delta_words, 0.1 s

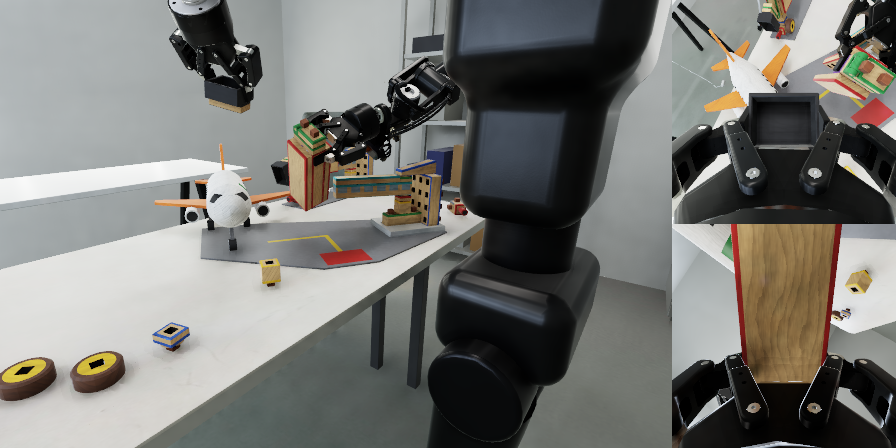R -58 78 741, -79 34 -51, 61 51 -60, 64. L -178 -28 675, 4 69 72, 93 24 -28, 64. Camera 296, 0 29 96, 100 0 0

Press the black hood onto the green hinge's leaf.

R right 0 close 39 L right 25 up 9 away 4 tipaway 1 cw 6 tipleft 2 close 40
